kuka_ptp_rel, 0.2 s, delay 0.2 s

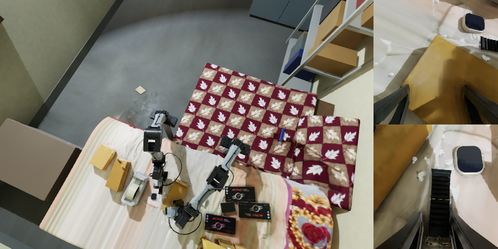R joints 20 133 53 35 -4 2, 439 -112 16, 64 30 -71, 36 -93 -7, 36. L joints -17 157 125 -32 27 38, 552 29 51, 24 -56 -80, -89 -46 5, 70. Camera 326 39 1331, -27 -11 -96, -37 93 0

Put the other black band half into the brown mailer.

R: PTP_REL {A1 0.02, A2 -0.09, A3 0.11, A4 -0.41, A5 0.10, A6 0.02}
R: GRIP(18.7)
L: GRIP(70.9)
